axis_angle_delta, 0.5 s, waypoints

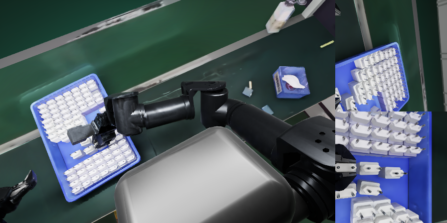R 357 209 88, -4 57 -82, 100 8 0, 14. L 345 433 220, 76 -23 -61, -28 -96 1, 107. Camera 129 8 841, 28 -14 -95, -46 -89 0

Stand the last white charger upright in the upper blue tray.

right position: 0.0 -0.1 -0.1; rotation: -0.27 0.47 -0.84 0.5; gripper: 2.9
left position: 0.0 0.0 0.0; rotation: 0.76 0.28 0.58 0.1
